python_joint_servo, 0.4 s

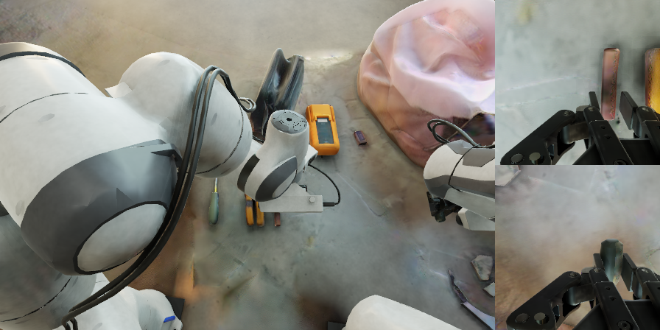R joints -22 -13 -4 -161 -3 149 -29, 334 -419 113, 0 0 -100, -8 100 0, 23. L joints -36 12 -4 -146 -9 155 -41, 328 -32 33, -10 -2 -100, -13 99 -1, 28. Camera 1 -4 853, 47 8 -88, 14 -99 -1
right.servo_j([-0.378, -0.221, -0.076, -2.810, -0.058, 2.598, -0.507])
right.gripper.move(0.023)
left.servo_j([-0.631, 0.209, -0.077, -2.544, -0.158, 2.705, -0.714])
left.gripper.move(0.028)

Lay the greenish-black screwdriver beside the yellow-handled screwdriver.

right.servo_j([-0.222, -0.279, 0.085, -2.866, 0.016, 2.595, -0.259])
right.gripper.move(0.000)
left.servo_j([-0.527, -0.129, -0.001, -2.709, -0.122, 2.518, -0.673])
left.gripper.move(0.044)
